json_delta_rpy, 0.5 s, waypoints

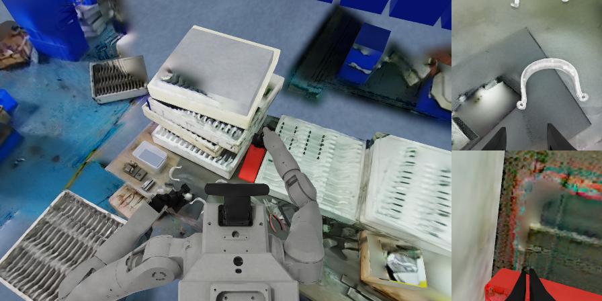R 773 -180 20, 22 22 -95, -30 -91 -28, 3. L 369 224 113, 37 -47 -80, -78 -63 1, 31. Camera -155 47 1479, 52 -2 -85, 0 -100 3

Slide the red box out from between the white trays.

{"right": {"position": {"x": -56.5, "y": 26.6, "z": -8.0}, "rotation": {"roll": 2.5, "pitch": 2.7, "yaw": 1.8}, "grip": 0.04}, "left": {"position": {"x": -2.2, "y": -0.5, "z": -1.7}, "rotation": {"roll": 0.4, "pitch": -0.3, "yaw": 0.1}, "grip": 0.36}}
